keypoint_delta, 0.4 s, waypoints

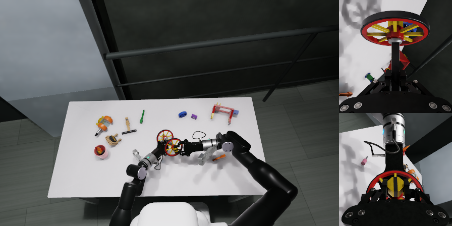R 38 1095 354, -97 24 -5, -22 -74 63, 24. L -11 1157 409, 57 41 71, -25 -74 63, 12. Camera 1277, 0 89 46, 100 0 0

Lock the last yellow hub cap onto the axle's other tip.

R500501501497489512504514490 L503498499504509491498491506
